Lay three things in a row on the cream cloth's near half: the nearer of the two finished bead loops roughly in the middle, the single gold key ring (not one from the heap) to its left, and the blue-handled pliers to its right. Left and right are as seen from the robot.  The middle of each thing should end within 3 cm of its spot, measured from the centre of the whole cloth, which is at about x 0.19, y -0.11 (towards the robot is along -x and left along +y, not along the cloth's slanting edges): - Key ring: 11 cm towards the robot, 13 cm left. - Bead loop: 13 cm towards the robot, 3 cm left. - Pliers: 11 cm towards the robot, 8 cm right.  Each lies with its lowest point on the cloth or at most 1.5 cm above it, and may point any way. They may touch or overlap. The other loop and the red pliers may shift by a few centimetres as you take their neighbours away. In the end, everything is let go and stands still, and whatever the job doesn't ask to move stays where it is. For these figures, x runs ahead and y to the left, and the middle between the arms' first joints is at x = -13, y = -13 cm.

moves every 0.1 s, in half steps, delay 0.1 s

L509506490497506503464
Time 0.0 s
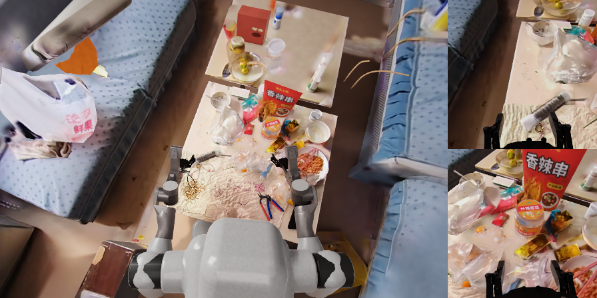C569 R564798354488559580599499515070e577756221 L450800354513559579599499484070e435757221

L517512478495512506465
L530522460491520510477
L541528448485526514494
L529518464489518509500
L528516466492518509500
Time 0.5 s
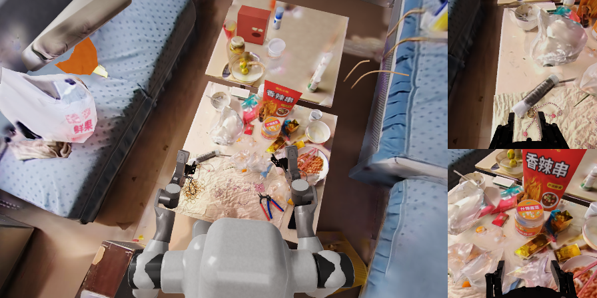C569 R564798354488559580599499515070e577756221 L456804347519566572596504471036e429755219

L536524454489526512500
L529520461491520508500
L529520461491520510500
L538526451488526513500
L530518463492520509500
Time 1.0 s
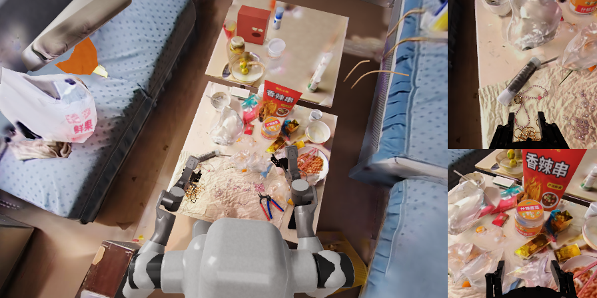C569 R564798354488559580599499515070e577756221 L464810337526574562588509453035e422753219

L529516467492520509500
L537522455488526513500
L531516466492518509500
L531516466492520509500
L536522454488526513500
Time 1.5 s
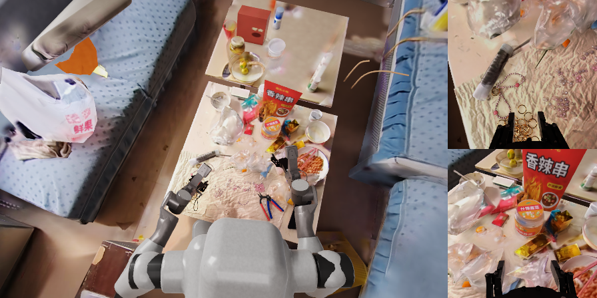C569 R564798354488559580599499515070e577756221 L472815327529582550577511437035e416751222

L528516466492520509500
L532516467492520509500
L537524455488526513500
L531518466492520509500
L526518467492518509500
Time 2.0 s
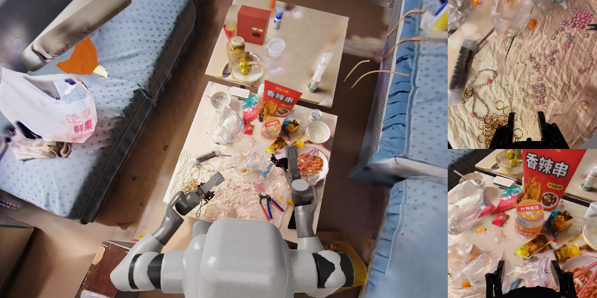C569 R564798354488559580599499515070e577756221 L480820316530589536561511422035e413750229

L533524454488524513500
L528518466492520509500
L528518466492520509500
L533526454488526513500
L529518464492520509500
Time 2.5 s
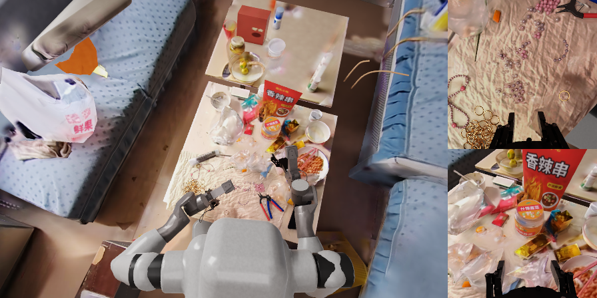C569 R564798354488559580599499515070e577756221 L487826306526594522545509411035e412750236

L527516473492518509500
L526520467491520510500
L531516468492518509500e520508529
L516510482496510504500e515506510
L516508485496508502500
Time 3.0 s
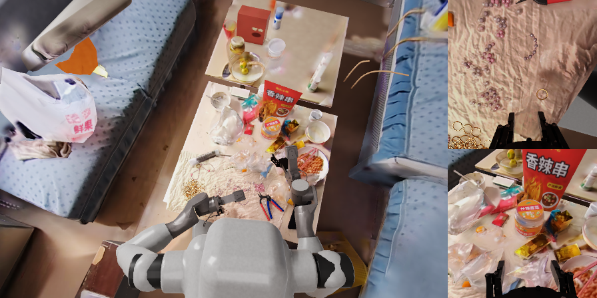C569 R564798354488559580599499515070e577756221 L494830298522597511529504405035e415751245

L513510482496510504500
L515508484496510504500
L512508487496508504500
L508506491498506506500
L507504495
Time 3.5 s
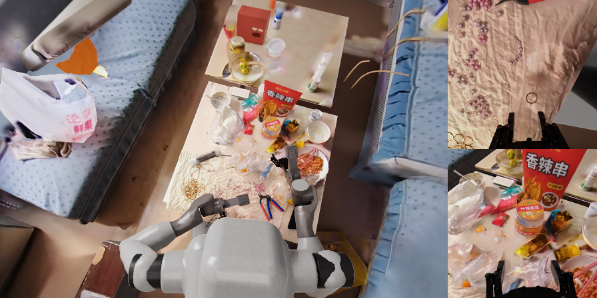C569 R564798354488559580599499515070e577756221 L497832293519598506522502403035e417751248

L508504494499504501500e510506495
L508506491499506501500e512506495
L510506485496506502500
L506504490
hold
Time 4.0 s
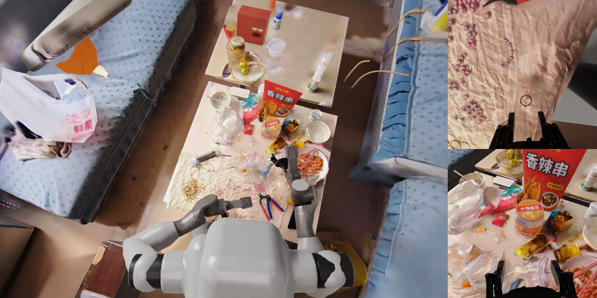C569 R564798354488559580599499515070e577756221 L498833291517598503518500402035e419752250

hold
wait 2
L500510500499500507500
L500520500498500511500
L503528500497502516500
L501532501496500520500
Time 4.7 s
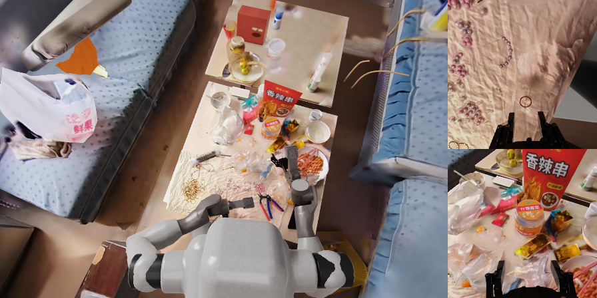C569 R564798354488559580599499515070e577756221 L498836292511599503517501402035e423753251

L508532491494498516500
L506528487494498510500
L500524494498498506500
L500522497
L500520497
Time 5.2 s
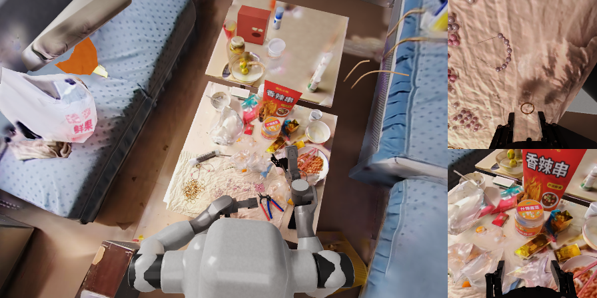C569 R564798354488559580599499515070e577756221 L498842292499600501518501402035e434757249

L501514496
L501512496
L501514496e516506476
L501516496e518506473
L502512491
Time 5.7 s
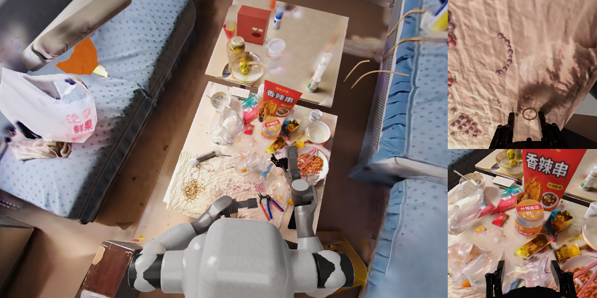C569 R564798354488559580599499515070e577756221 L498846292499600501517501402035e436758246

L500506494
hold
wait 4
L499504499
L499504499500502500478
L499502499500502500478
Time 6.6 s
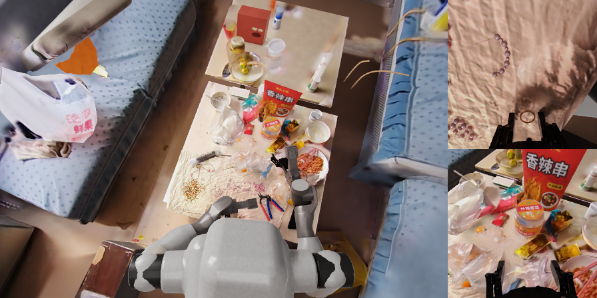C569 R564798354488559580599499515070e577756221 L499847291500600500518500402031e437758245

L497502500500500500487
L497500500500500500492
L497500500500500500492
L497500500500500500492
L497492500
L499482499
L503472503
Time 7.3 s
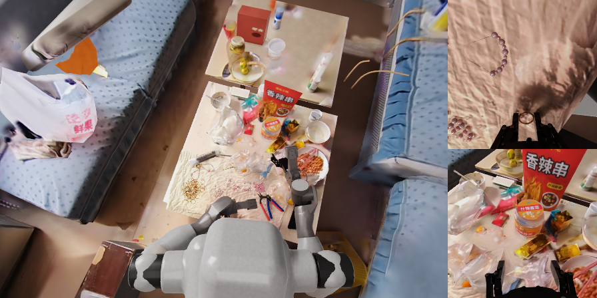C569 R564798354488559580599499515070e577756221 L498847291500600500518500402023e437758245

L506466505e495498503
L505476507e500500497
L506490502
L504496501
L504496501
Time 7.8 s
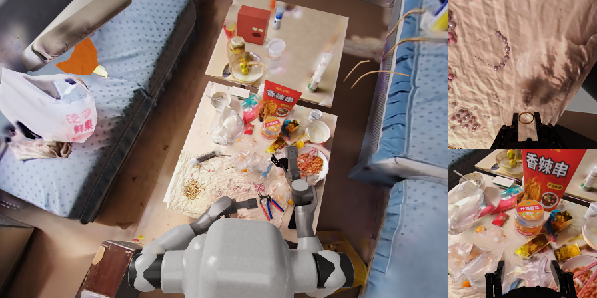C569 R564798354488559580599499515070e577756221 L498842291499600500517500402023e435758245

L504496501
L506496502
L504498501
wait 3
L479500500
L455500500
L432502496
L425500495
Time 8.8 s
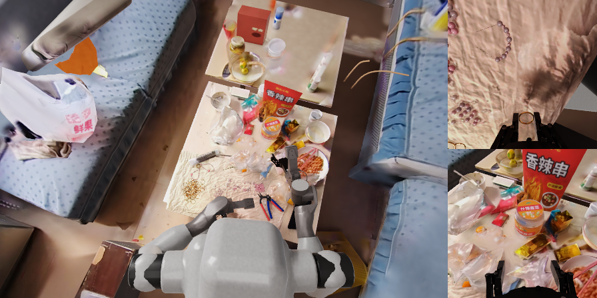C569 R564798354488559580599499515070e577756221 L493842291500600500517500401023e431757243

L423500496
L425500497
L433500497
L443502495
L461502495
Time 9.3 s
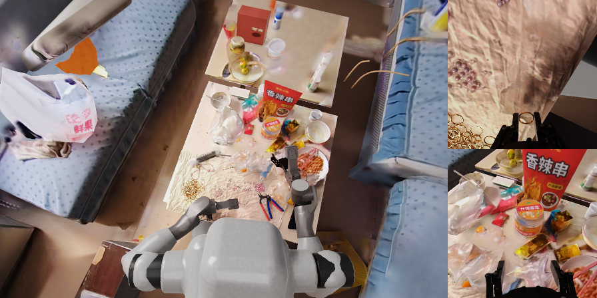C569 R564798354488559580599499515070e577756221 L476841291500600500517500401023e419753238

L470508498
L476510497
L474512496
L477512496
L487508497
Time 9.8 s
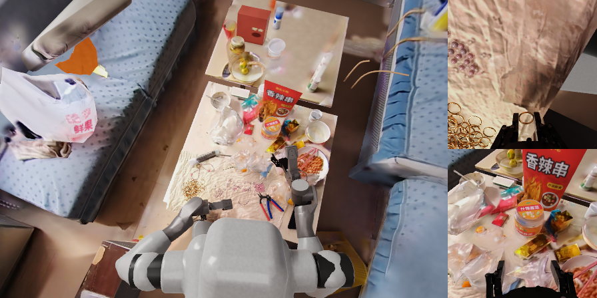C569 R564798354488559580599499515070e577756221 L470843291501600501517501401023e415752235

L493510496
L494516498
L496518496
L497516497
L498512496
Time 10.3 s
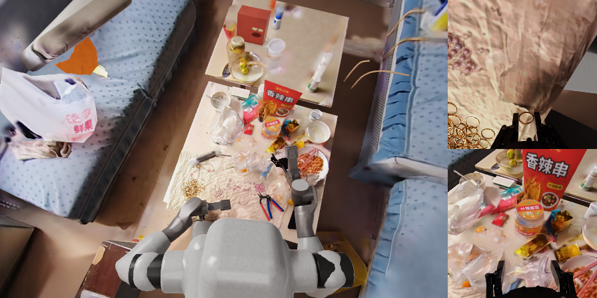C569 R564798354488559580599499515070e577756221 L468846291500600501517501401023e416752235

L498508496
L500504497
hold
hold
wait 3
L499500499500500500514
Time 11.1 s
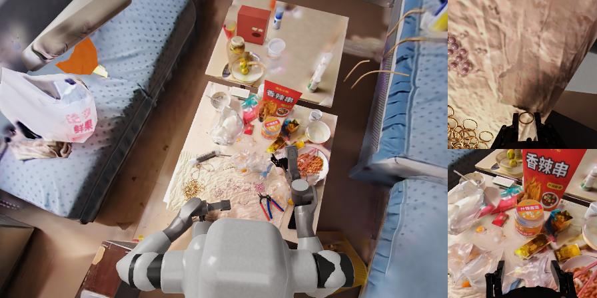C569 R564798354488559580599499515070e577756221 L468847290500600500517500402023e416752234

L499500499500500500509
L499500499499500501505
L500502497
hold
hold
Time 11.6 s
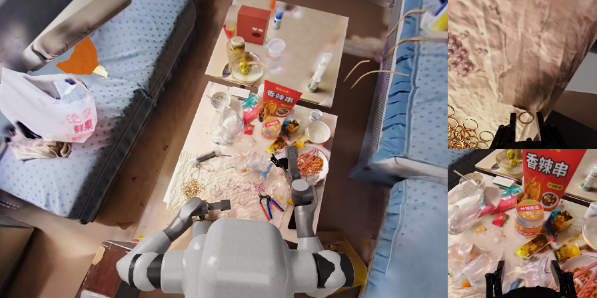C569 R564798354488559580599499515070e577756221 L468847290500600500517500402030e416752234

L499480499501500496500
L500460500502500491500
L495444517505492488530
L493440532505486486530
L490458542506476490519
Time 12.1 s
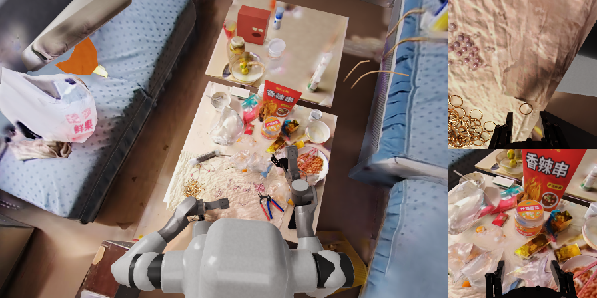C569 R564798354488559580599499515070e577756221 L468839291507600501521500402048e413750232

L488478543508468494500
L491490543508464494500
L491494546507464495500
L489498549507462495500
L489500552505462494500
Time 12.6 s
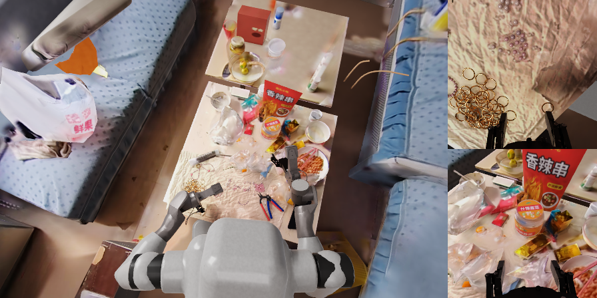C569 R564798354488559580599499515070e577756221 L465835303511599510548504412059e417752229

L489502549505464494500
L487500550507464495500e567522490
L489500549504462496500e573522493
L491500546504462493500
L486498552505464494500
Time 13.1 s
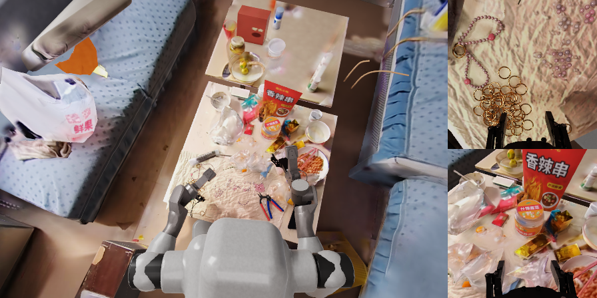C569 R564798354488559580599499515070e577756221 L463836315511598518574505432059e432757227

L488498553507462495500
L489498554507462495500e576510517
L492498551505464494500
L488498553505464494500
L489498552505464494500
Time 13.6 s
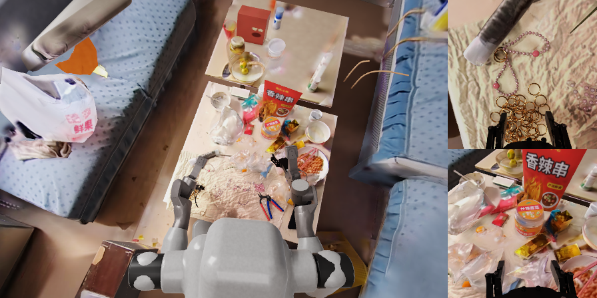C569 R564798354488559580599499515070e577756221 L460836327507596526591504460059e449759231

L493498532504476496500
L495498527504480496500
L491498532503478497500
L495496533504480496500e520498526
L497496521503488497500e501500514
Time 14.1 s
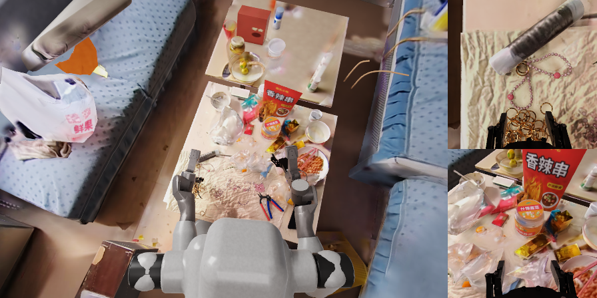C569 R564798354488559580599499515070e577756221 L458836336504595531598502481059e460759236

L491498513501490501500
L493498517503488500500
L498496520503488497500
L494496519501490499500
L494496513501494501500
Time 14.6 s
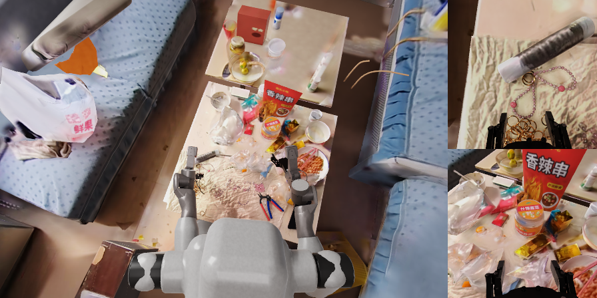C569 R564798354488559580599499515070e577756221 L457836340503594533600500491059e462758239

L495498512503492500500
L497498513501490499500
L498496511
L498496509
L497498503
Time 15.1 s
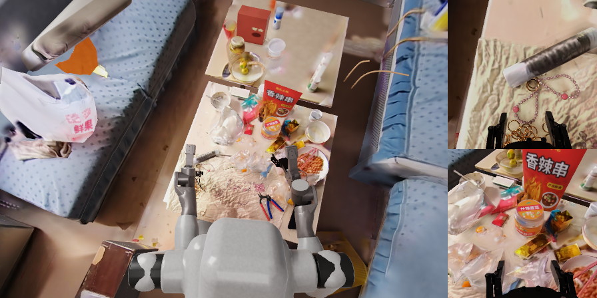C569 R564798354488559580599499515070e577756221 L457836342501594534600500497059e462758241

L497498503
L497496503
L497496503
L497498503
L497498503
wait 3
L499516499
L498532496
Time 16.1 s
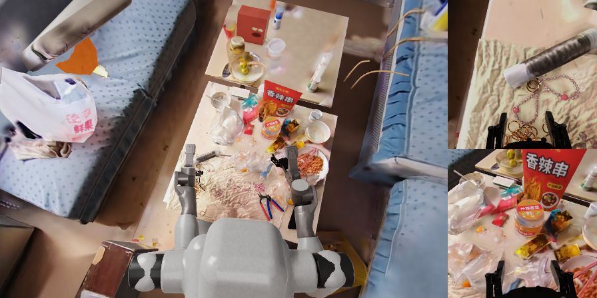C569 R564798354488559580599499515070e577756221 L456836342501594534600500497059e462758242

L501538493
L502534494e479504503
L503528497e473504503
L497528497
L501520499
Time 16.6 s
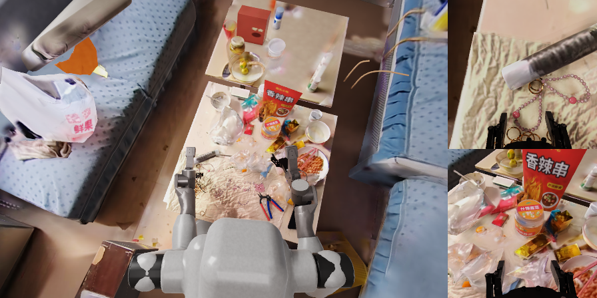C569 R564798354488559580599499515070e577756221 L456844342501594534600500497059e459759242

L503512500
L500506500500500500474e483502501
L500502500500500500474e483502501
L499502499499502501483
L503504497500502500487
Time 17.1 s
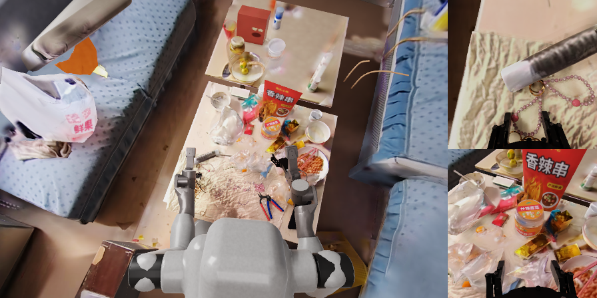C569 R564798354488559580599499515070e577756221 L456846342501594534600500497048e456759243

L503502497500500500487
L503502497500500500487
L501500496496500499490
L501496496492500500490
L498494496490500502490
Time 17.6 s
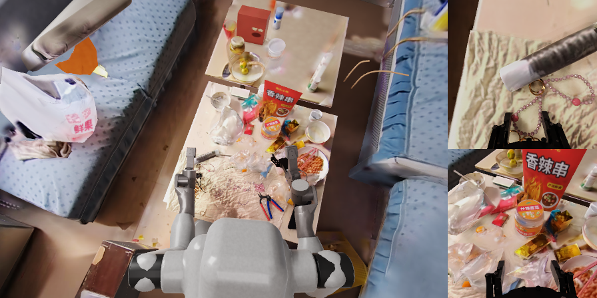C569 R564798354488559580599499515070e577756221 L456846341501595532600500497048e456759244

L497494497492500500490e480500517
L494492492490500499490e472500513
L482490490489502503490
L476486484493502502490
L473484479494500500490
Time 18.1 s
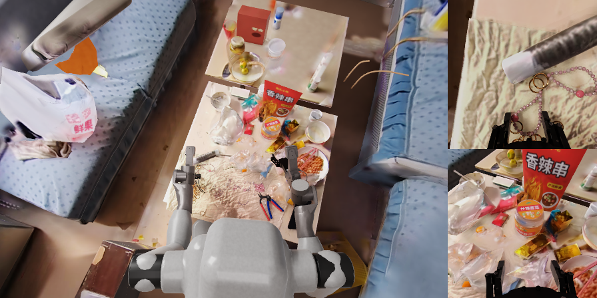C569 R564798354488559580599499515070e577756221 L455844338501597523600500497048e452759246

L479492484
L485492484500500500490e473502479
L489484485e450502472
L473486482502502504490
L481490488e457498488
